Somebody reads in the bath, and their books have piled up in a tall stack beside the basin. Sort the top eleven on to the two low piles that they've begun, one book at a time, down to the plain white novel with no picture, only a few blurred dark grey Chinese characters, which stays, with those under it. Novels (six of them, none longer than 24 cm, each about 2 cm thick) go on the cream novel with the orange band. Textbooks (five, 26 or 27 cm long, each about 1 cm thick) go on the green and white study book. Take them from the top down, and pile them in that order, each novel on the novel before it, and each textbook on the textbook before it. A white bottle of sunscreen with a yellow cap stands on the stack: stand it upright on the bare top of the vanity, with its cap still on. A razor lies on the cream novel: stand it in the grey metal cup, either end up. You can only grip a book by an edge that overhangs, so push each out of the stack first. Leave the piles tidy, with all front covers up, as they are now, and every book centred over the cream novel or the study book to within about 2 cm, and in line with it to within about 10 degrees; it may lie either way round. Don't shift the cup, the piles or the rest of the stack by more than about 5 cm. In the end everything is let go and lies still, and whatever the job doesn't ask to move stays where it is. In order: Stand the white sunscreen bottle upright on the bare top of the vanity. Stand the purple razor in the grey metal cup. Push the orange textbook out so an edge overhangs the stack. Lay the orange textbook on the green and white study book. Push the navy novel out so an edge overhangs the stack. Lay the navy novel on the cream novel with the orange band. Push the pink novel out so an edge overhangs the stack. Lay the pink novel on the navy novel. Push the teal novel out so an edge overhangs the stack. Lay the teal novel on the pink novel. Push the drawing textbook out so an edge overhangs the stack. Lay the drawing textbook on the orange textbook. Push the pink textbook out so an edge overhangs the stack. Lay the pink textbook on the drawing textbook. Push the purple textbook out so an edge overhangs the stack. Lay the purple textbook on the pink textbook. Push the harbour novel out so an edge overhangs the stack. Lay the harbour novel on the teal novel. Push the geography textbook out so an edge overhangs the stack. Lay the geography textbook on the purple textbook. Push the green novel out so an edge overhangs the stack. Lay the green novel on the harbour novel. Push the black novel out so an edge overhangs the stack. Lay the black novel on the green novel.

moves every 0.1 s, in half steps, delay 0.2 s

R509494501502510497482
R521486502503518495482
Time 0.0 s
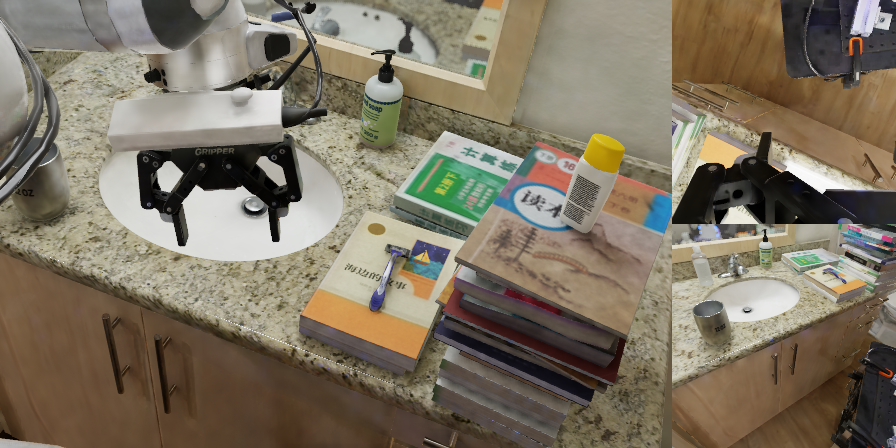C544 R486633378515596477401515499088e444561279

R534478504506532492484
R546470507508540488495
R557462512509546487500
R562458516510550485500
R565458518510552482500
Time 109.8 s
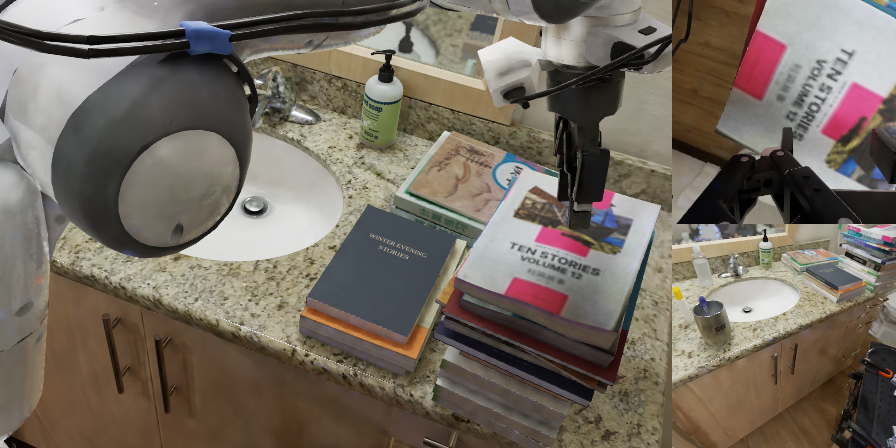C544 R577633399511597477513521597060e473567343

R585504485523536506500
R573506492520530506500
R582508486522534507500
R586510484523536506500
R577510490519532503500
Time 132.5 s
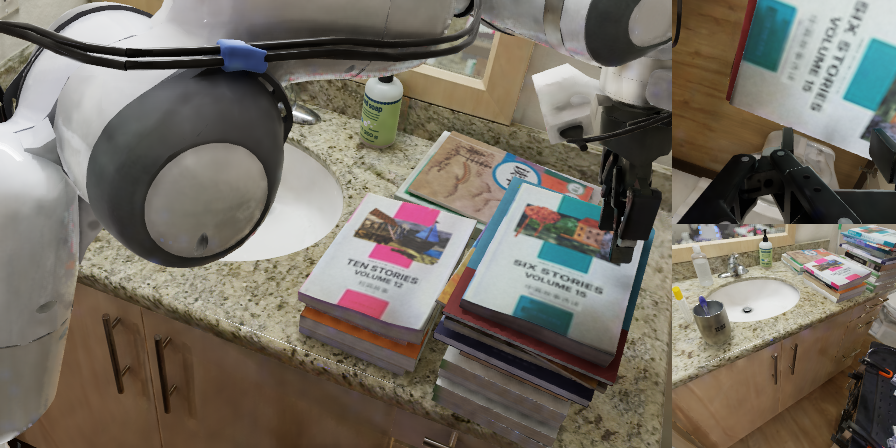C544 R588637393506598483517516597059e480571344

R584510497522536503500
R573528503519530501500
R559540513516524501500
R550546515514522500500
R547540513513518499500
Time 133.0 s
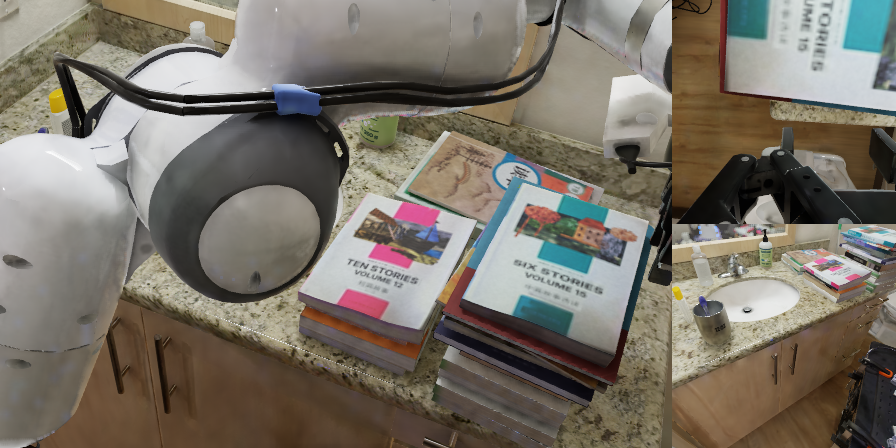C544 R598639388499600494537506593059e488577344

R541536514509514497500
R539530517509510494500
R536528518510508492500
R535528519510506492500
R532530517510506492500
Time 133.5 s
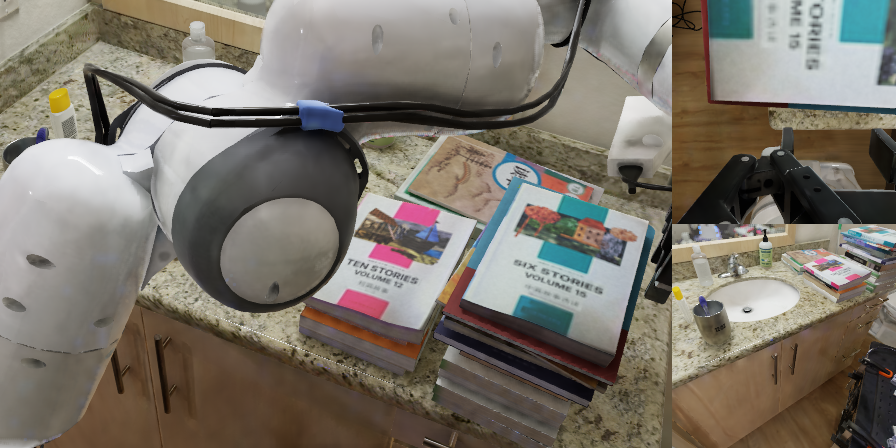C544 R599645388496600496541506591059e491579345

R529532515509506494500
R526532515509506494500
R526526515509506494500
R525522517509506494500
R525516517509506494500
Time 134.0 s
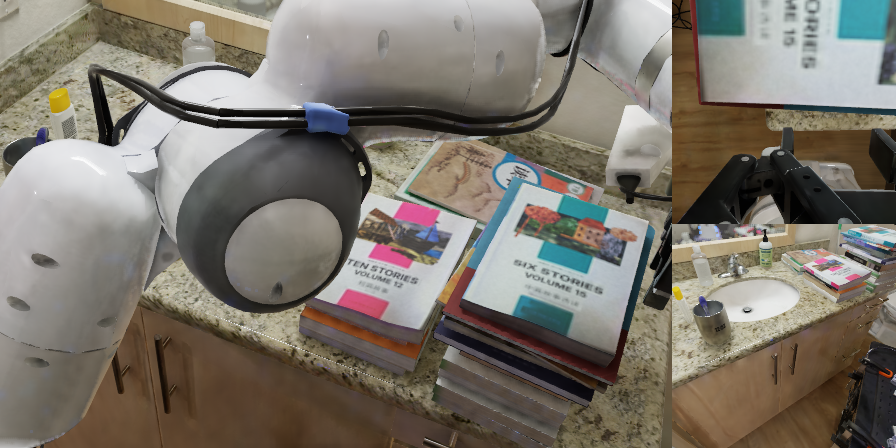C544 R600648388496600496542505591059e491580345

R526514518509506494500
R526514518508506491500
R526514518508506491500
R521514512506504495500
R513510506
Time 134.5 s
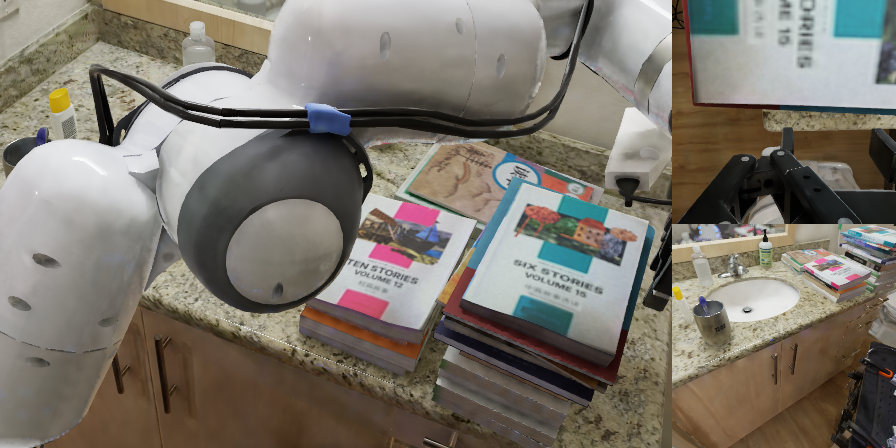C544 R601649389498600498543503590059e492580346

R509504501
R506498499
R505496496
R502496497
R501496498
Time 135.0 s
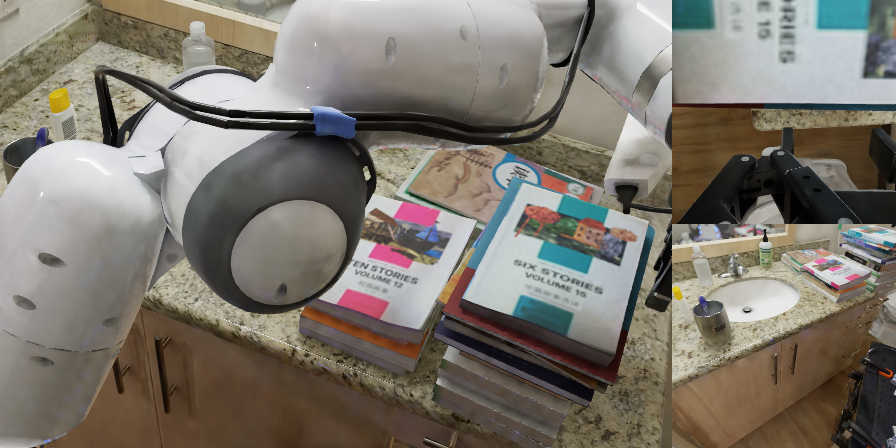C544 R603650391499600500544501590059e492581346

hold
hold
hold
hold
hold
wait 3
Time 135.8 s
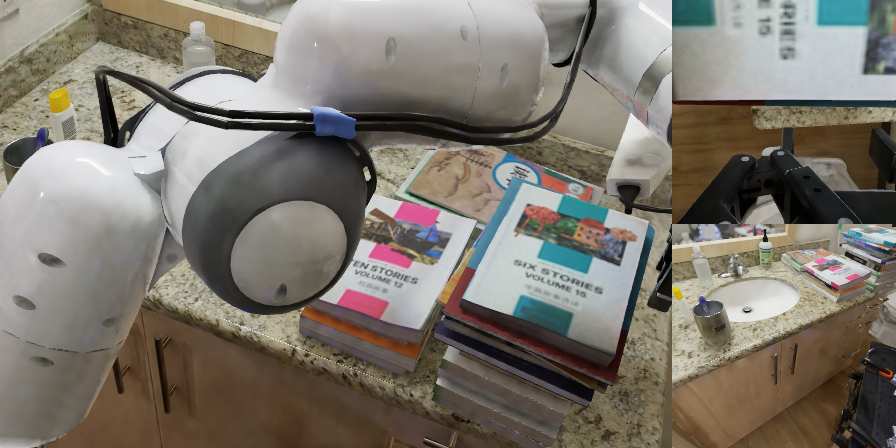C544 R603650390499600500544500590059e492581346

hold
R498514499
R496528499
R493538503
R491544503
R479534513
R469522517
R466512518
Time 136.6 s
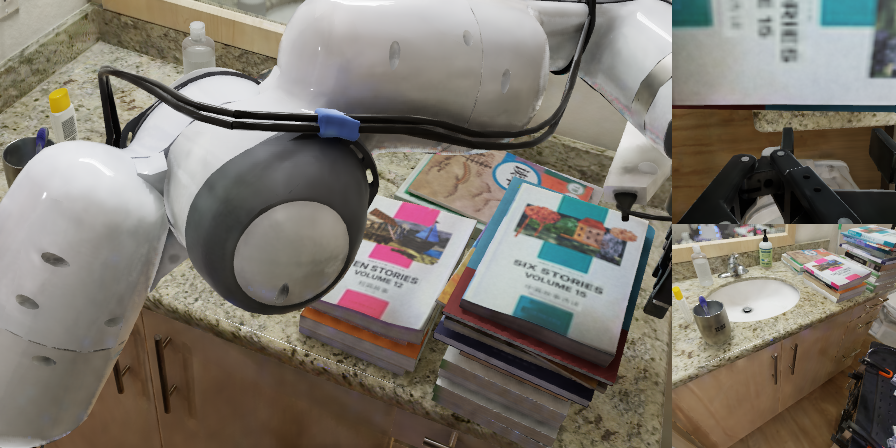C544 R603654390498600499544502590059e492581346

R463504516
R463498509
R465496505
R464498502
R464500502
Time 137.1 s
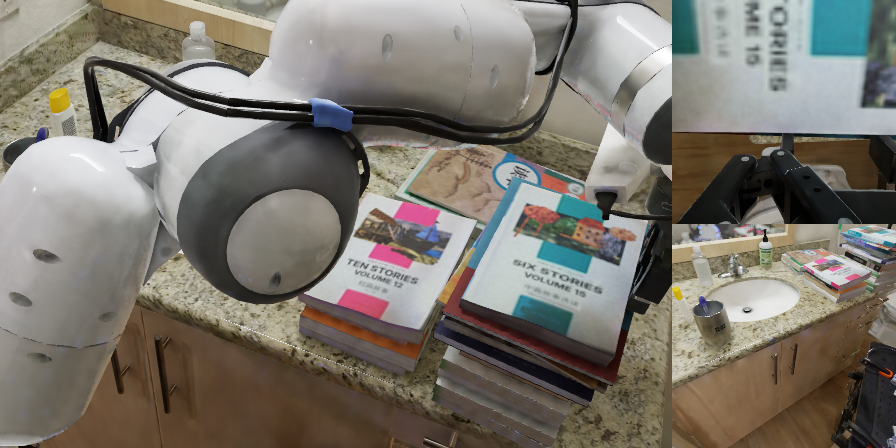C544 R599655394498600500543501590059e490580347

R464500502
R464502502
R470502501
R475504498
R479504495
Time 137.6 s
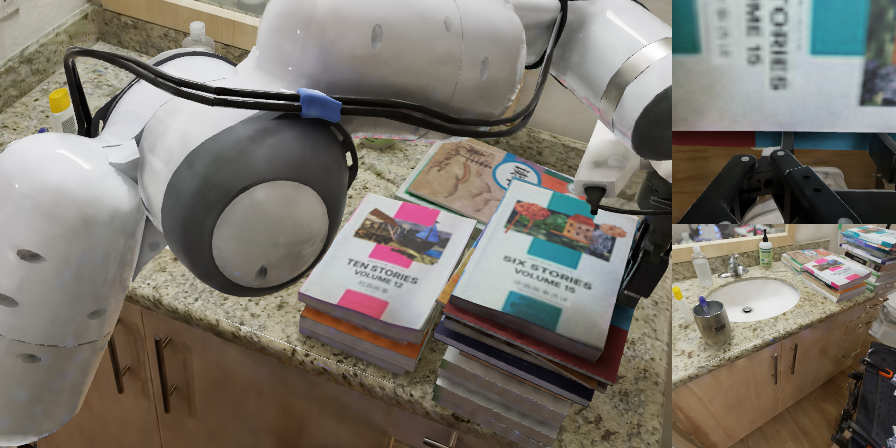C544 R597655395498600501543500590059e488578347

R480504494
R480504494
R482504495
R482504495
R483506496
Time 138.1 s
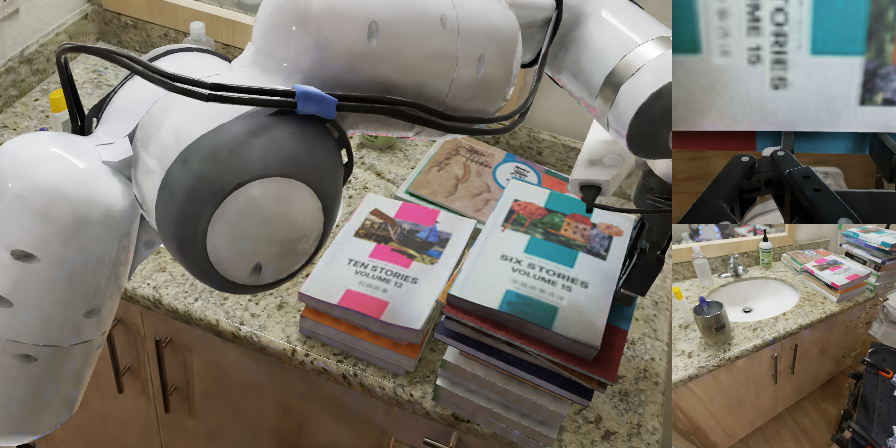C544 R596654395499600500543500590059e487577346

R489506495
R495506497
R499504497
hold
R504500501
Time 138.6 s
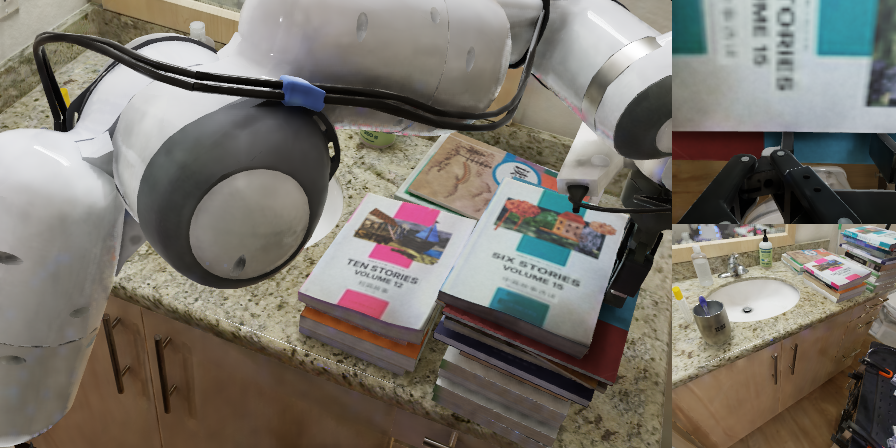C544 R593655395499600500544501590059e485575346

R504500501
R504500501
R504500501
R504500501
R504500501
R504500501
R504500501
R504500501
R504500501
R504500501
R504500501
R504500501
R489498509
R472496517
R456494526
R442494528
R442494521
R448496513
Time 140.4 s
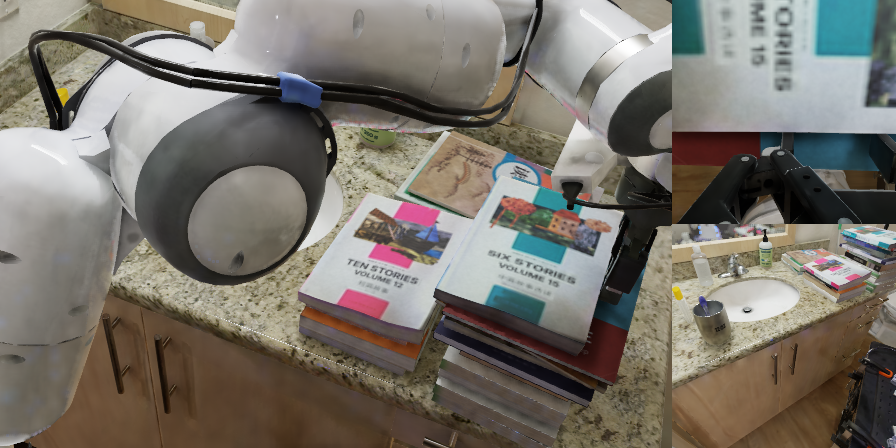C544 R591655398500600499543501590059e484574346

R468476498
R486458488
R491438484496496499500
R492424483490490500500
R478434493478478500500
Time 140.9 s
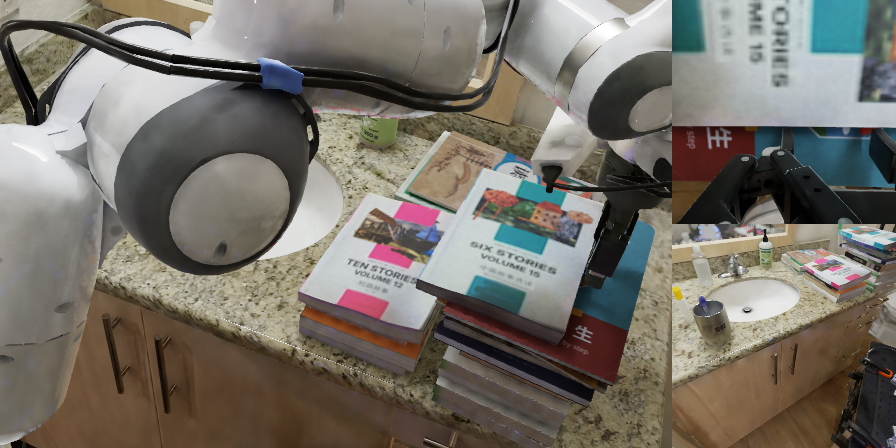C544 R589651399501600499543500590059e481573346

R464452502470470499500
R452474513462464499500
R445486516461460497500
R445490516460460499500
R448490513460460499500
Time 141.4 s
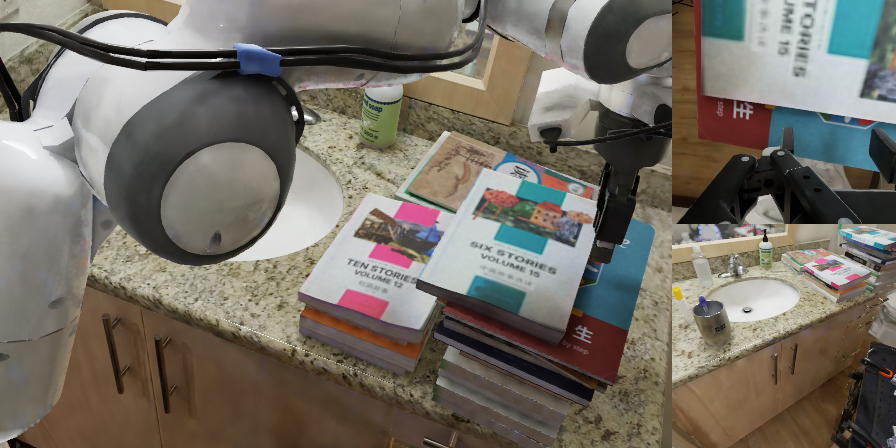C544 R584643400506598483528515595059e478572348

R450492510460460499500
R451492508460460499500
R451496508460460499500
R449496507460460499500
R447498507460460499500
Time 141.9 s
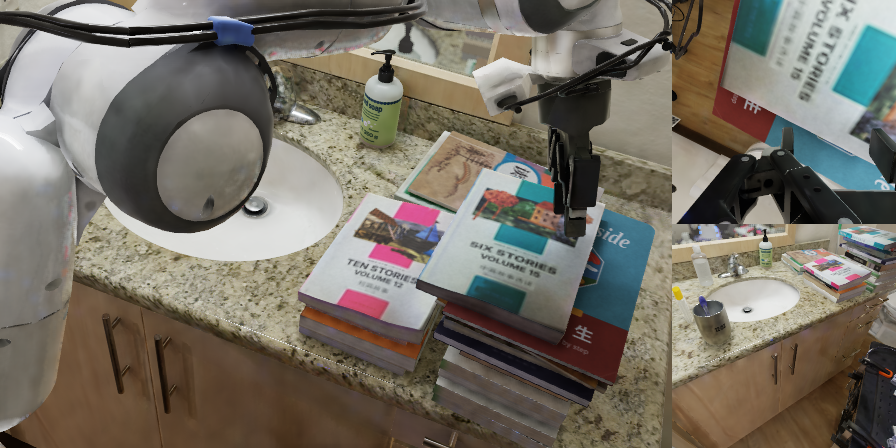C544 R576640404517591462505538593059e473572352

R445496506460460499500
R442496504460460499500
R441494501458460498500
R440494500458460498500
R438492499458460498500
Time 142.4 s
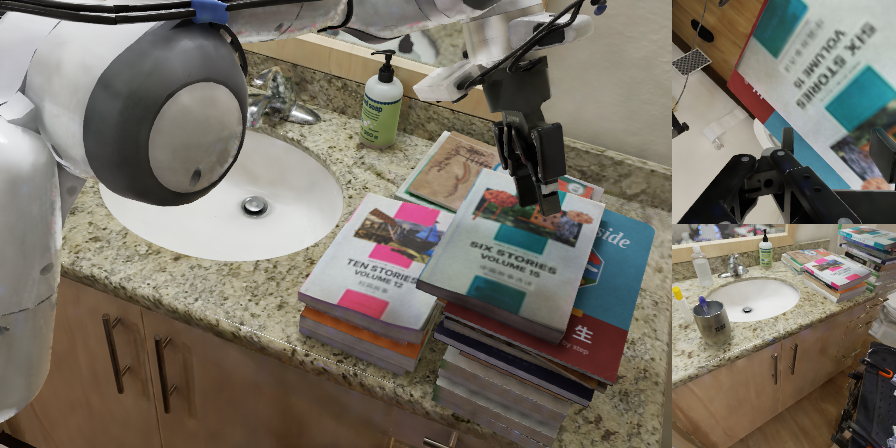C544 R569640409533578447486560579059e467572356

R437492501459462496500
R435492499459462496500
R435494499460462495500
R435494499460462495500
R435496499460462492500
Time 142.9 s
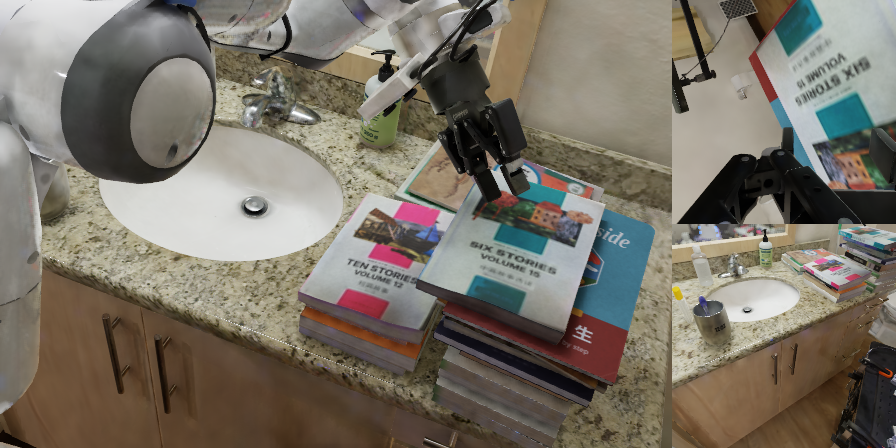C544 R560639413551561439474578556059e460571358

R435498499458464491500
R434504501459466486500
R433510503461466483500
R432518504464468475500
R432524504467470470500
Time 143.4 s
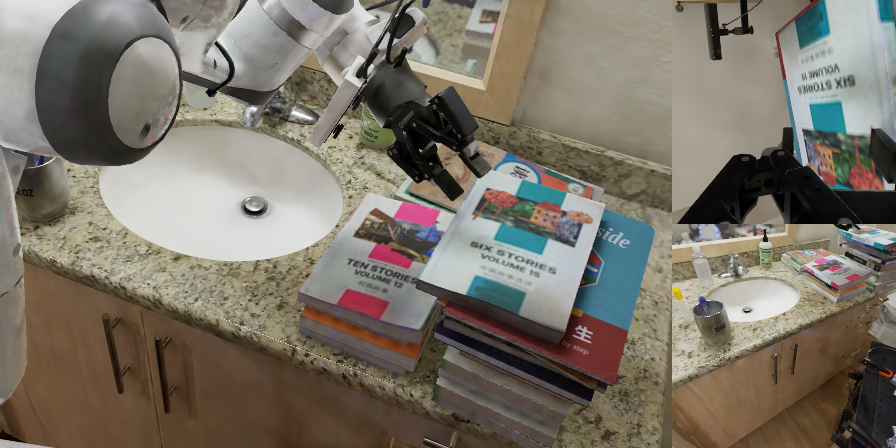C544 R550641418570540441472592528059e454570358

R437536503470472465500
R444548503470474463500
R469564496474476463500
R490574490477480463500
R517554478485486473500
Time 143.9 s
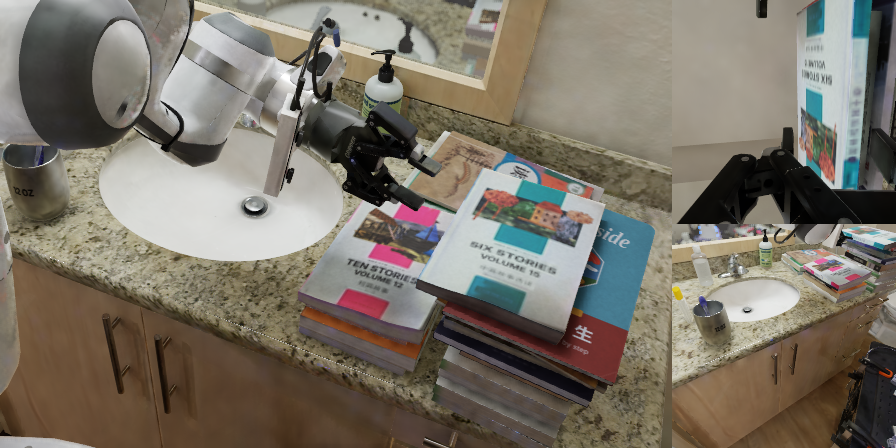C544 R540648421586513451489599506059e448571361

R537528470490494483500
R532502474496498492500
R537488474
R534488475
R533494476
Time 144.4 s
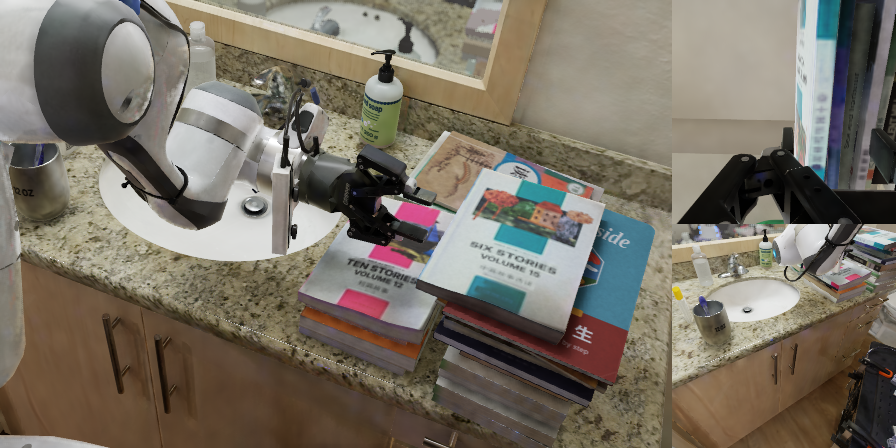C544 R545655418590498455501600498059e448576367

R526498479
R521498480
R518500481
R516500480
R516500480
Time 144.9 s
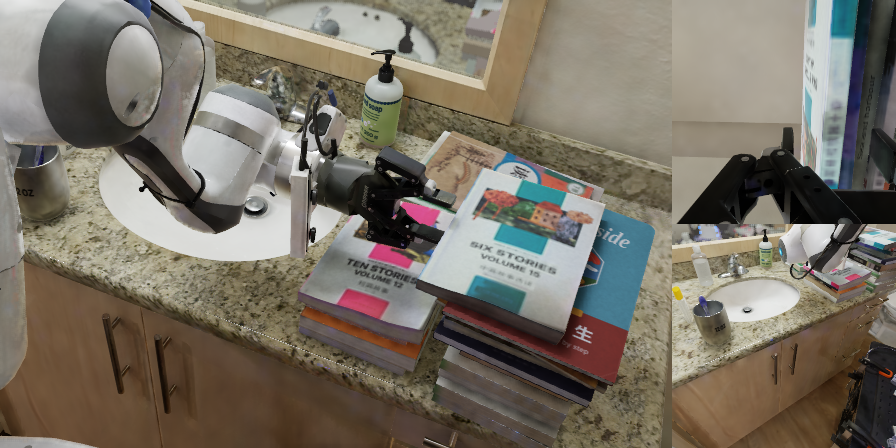C544 R550654416589497455502600498059e449576367

R517500478
R516500480
R511500483
R506500485
R502500487
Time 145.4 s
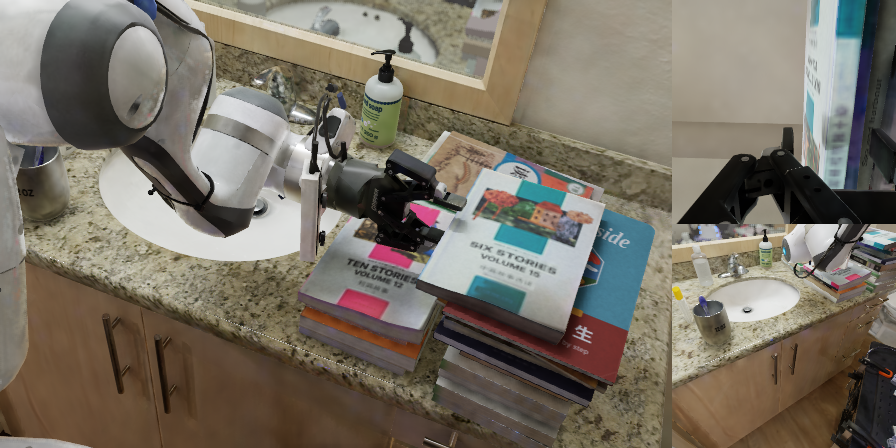C544 R553654415589497455502600498059e450575366

R501502488
R501502488
R501502488
R501500488
R500498490
R499500494
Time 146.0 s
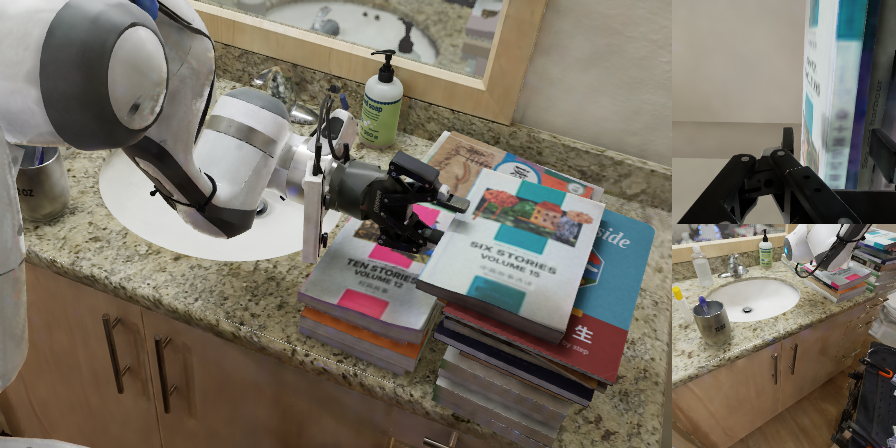C544 R553654414590499456501600499059e450575365

hold
R498502503
R498502503
R499502504
hold
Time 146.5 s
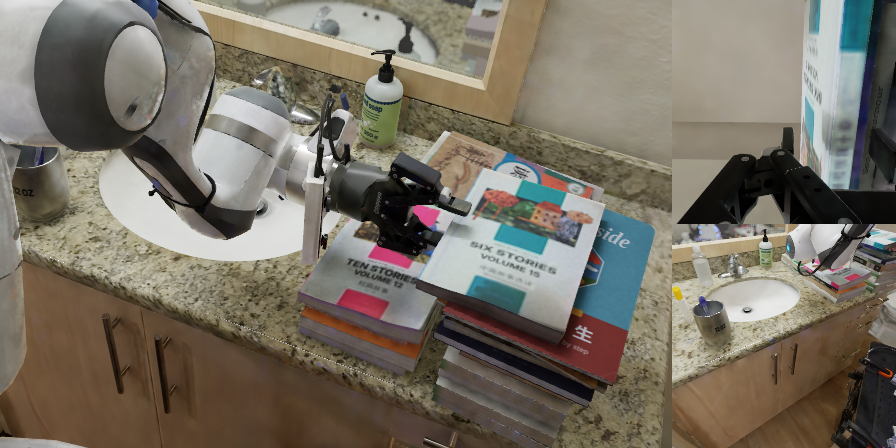C544 R553654413590500456499600500059e451573363

hold
hold
R504500501499502497460
R506500499499502497460
R506500499499502497460
